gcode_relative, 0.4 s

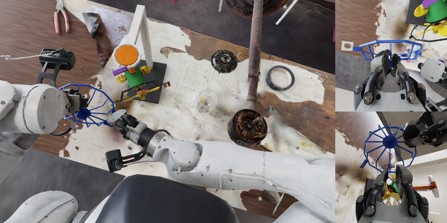R 295 200 274, 27 95 -14, 45 1 89, 16. L 313 297 321, 36 18 -92, 23 -97 -10, 3. Camera 203 4 833, 27 7 -96, 26 -97 0

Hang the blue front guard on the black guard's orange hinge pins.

T1 G91 G1 X-1.9 Y4.4 Z-4.5 A0.5 B0.5 C0.0 S15.1
T2 G91 G1 X0.6 Y1.1 Z-0.2 A0.0 B0.1 C0.1 S0.0
